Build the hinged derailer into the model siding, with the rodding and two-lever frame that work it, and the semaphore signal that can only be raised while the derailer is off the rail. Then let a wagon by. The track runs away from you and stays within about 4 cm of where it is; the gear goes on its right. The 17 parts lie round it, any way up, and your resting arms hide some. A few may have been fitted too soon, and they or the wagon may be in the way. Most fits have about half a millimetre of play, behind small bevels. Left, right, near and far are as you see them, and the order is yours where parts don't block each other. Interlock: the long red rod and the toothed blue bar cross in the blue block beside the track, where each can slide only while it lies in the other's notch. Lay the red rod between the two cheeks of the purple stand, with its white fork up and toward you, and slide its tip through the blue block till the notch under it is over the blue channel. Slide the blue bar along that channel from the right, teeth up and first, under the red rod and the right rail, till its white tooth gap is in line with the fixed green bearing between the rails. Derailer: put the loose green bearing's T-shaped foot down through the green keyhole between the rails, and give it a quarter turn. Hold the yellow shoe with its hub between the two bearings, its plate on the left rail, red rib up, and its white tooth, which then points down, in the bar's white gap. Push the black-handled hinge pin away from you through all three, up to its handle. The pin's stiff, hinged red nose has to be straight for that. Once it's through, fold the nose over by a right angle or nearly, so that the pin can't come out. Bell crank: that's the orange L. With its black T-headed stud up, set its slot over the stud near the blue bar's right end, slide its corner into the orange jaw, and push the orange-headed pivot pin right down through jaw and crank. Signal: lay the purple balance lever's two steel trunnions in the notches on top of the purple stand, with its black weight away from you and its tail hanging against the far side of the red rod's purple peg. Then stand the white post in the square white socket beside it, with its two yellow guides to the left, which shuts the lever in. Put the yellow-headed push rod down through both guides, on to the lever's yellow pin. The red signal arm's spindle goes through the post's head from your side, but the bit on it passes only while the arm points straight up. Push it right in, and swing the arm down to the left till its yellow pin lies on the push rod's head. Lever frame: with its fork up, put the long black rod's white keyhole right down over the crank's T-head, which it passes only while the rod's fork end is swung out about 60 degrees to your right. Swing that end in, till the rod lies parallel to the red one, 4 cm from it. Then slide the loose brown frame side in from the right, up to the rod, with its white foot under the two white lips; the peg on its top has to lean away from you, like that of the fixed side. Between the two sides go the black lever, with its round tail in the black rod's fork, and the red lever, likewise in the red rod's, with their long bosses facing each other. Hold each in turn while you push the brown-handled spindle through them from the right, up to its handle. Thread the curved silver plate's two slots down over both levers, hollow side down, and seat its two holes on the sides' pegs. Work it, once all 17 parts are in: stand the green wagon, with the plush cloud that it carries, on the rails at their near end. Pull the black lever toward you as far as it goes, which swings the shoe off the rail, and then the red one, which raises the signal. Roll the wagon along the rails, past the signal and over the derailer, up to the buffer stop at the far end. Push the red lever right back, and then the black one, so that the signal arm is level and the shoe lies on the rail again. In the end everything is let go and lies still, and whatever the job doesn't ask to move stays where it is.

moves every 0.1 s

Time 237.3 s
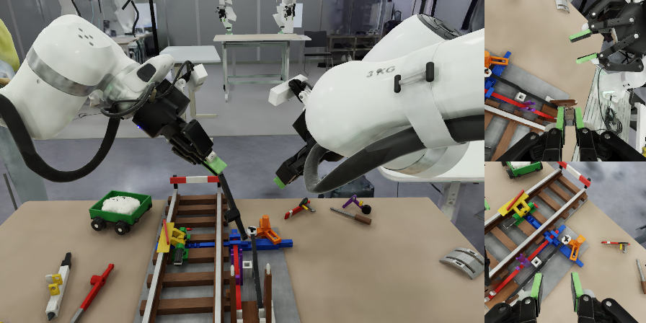C526 R518579395458577547569494572033e589506260 L488570389573566481533442426011e390505294

R522518515502499503500 L497496485509514507490
R521518516502499503500 L497497485508515506490
R522518517501499503500 L498497486507515506490
R521518516501500503500 L498498487507515506490
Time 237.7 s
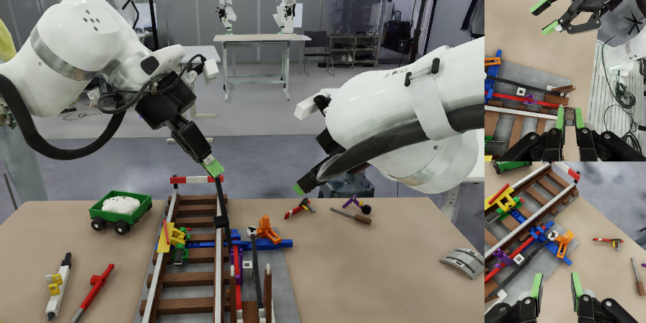C526 R528587402454575548569495572033e592505267 L487569382562574475520454413011e390505294

R521517516502500503500 L498503487507515506490
R521518516503499503500 L497508487506516506490
R522519516502499503500 L498519492504510504490
R522518517502500503500 L499525496502505502490
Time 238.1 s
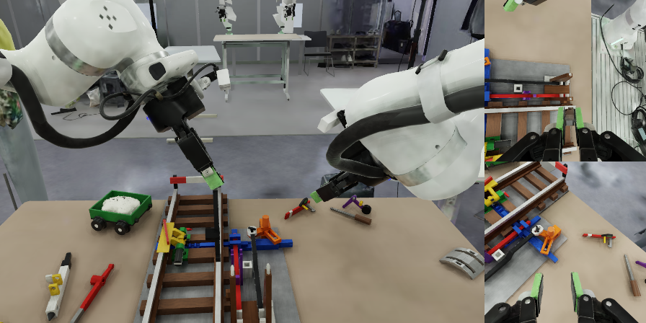C526 R538595408451571550569496573033e593505275 L487574378552580470507461408011e393505294

R521516517502500503500 L499518498
R520517516502499503500 L499505499
R522518517502499503500 L500497501
R522517518502500503500
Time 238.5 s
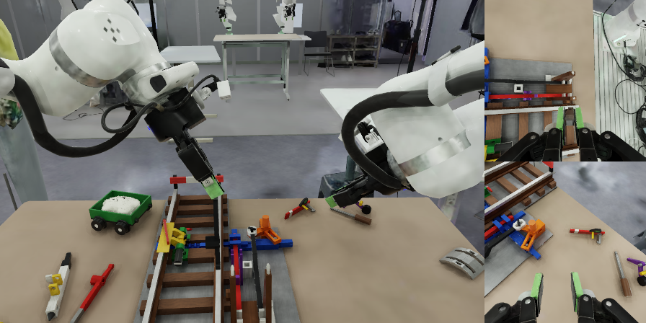C526 R547602415448568552569497573033e593505282 L487577378552580470506462408011e394505294

R521518517502500503500
R521518517502499503500
R522517517502499503500
R523517518502500503500
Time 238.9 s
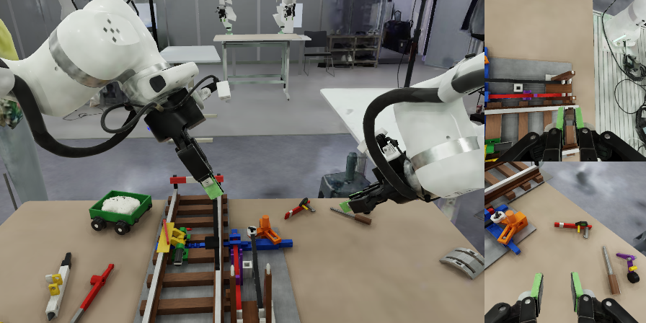C526 R557609422445565553568498573033e591506291 L487577378552580470506462408011e394505294

R521517517
R522518517502499502500
R522518517502499503500
R523518517502500504500
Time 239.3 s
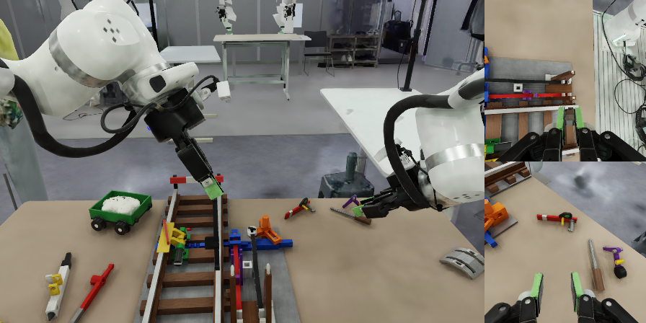C526 R566617428443561554568499573033e590509301 L487577378552580470506462408011e394505294

R522518517502500503500
R521517517
R513510511
R511509510501500502500
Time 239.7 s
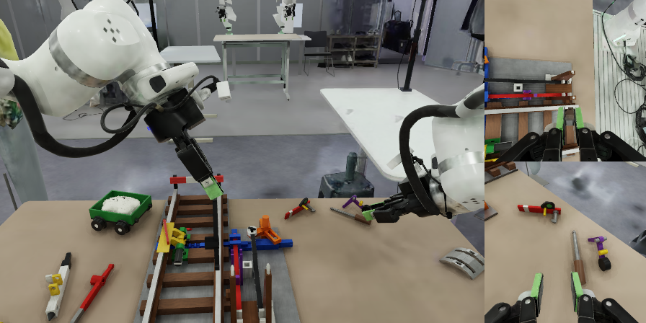C526 R574623434441559555568499573033e589512309 L487577378552580470506462408011e394505294

R510509509
R515513510501499502500
R509508507
R505503506
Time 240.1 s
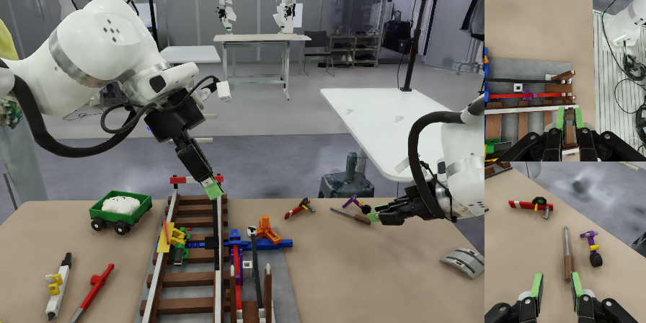C526 R578626437439557555567500574033e589515314 L487577378552580470506462408011e394505294

R505504505501501501500
R507507505
R507507505
R505504505
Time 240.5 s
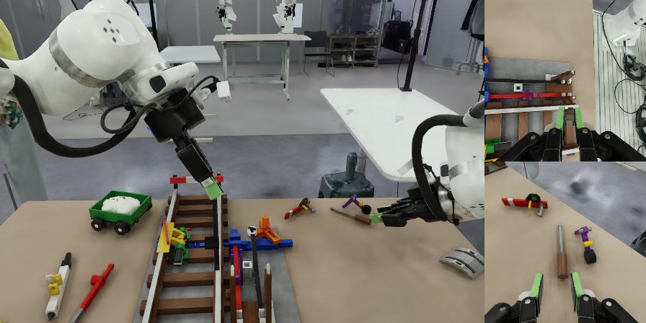C526 R581628438439556556568500573033e589516317 L487577378552580470506462408011e394505294

R504503505
R505505503500499501500
R504504503
R503502502
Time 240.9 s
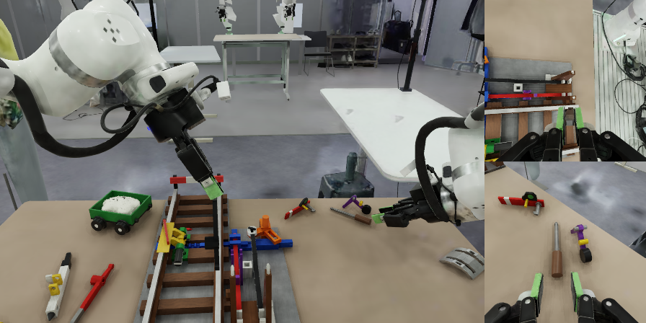C526 R582629440438555556568500574033e589517319 L487577378552580470506462408011e394505294

hold
hold
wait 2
R494506504
R489510509
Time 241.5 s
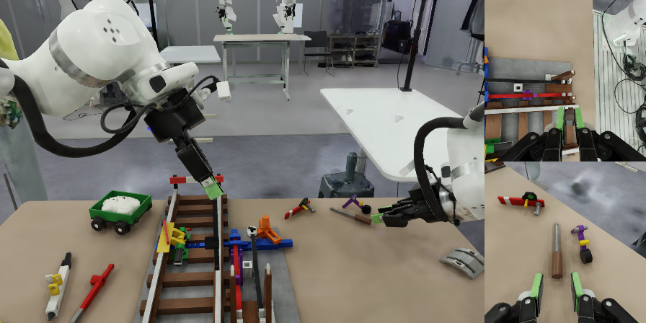C526 R581630440438556556567501574033e589518320 L487577378552580470506462408011e394505294

R489510510
R492507509
R495504507
R495505506
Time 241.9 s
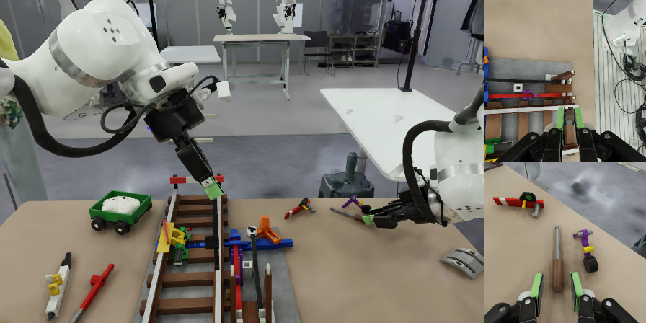C526 R577633443438556556567501574033e587520323 L487577378552580470506462408011e394505294

R495506506
R497503505
R497502505
R496504504
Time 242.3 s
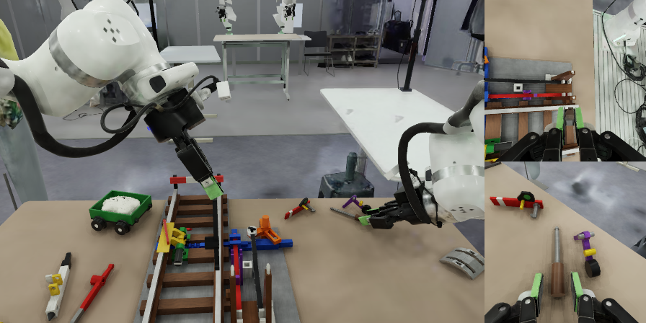C526 R576635445438556556567501574033e586521325 L487577378552580470506462408011e394505294

R495505505
R497503504
R500500502
R501499500501501500468
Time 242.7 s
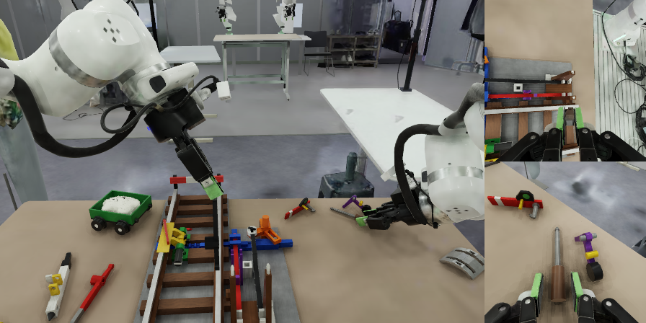C526 R575636446439556556567501574031e586522326 L487577378552580470506462408011e394505294

R500499500501501500468
R500500500501501500470
R499500500500500500479
R499500500500500500484
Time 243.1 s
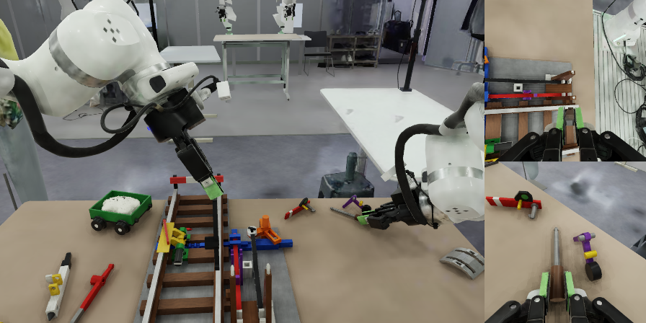C526 R575636446439556556568500573017e586522325 L487577378552580470506462408011e394505294

R499500500500500500484
R499487498500500500484
R498474497
R493471486499497499490
R488480475499493499490
